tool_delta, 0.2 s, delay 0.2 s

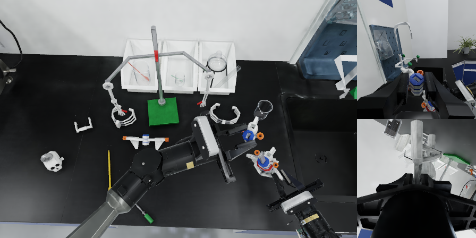R 304 693 178, -33 21 92, -82 41 -39, 8. L 148 469 208, 95 -6 30, 30 13 -94, 23. Camera 839, 0 88 47, 100 0 0

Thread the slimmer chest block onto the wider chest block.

R500500500500500500492 L553531498481506500477
